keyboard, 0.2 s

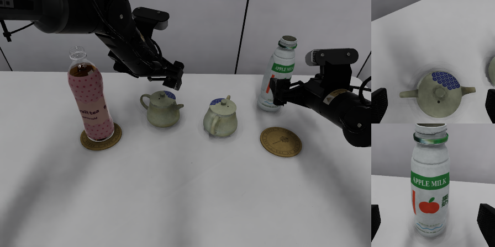R 250 306 469, -12 29 95, 99 0 13, 98. L -59 310 484, 26 82 52, 89 1 -46, 98. Camera 442, 1 68 73, 100 -2 0

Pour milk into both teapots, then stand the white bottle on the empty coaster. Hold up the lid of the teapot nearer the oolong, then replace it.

L> f2 x3
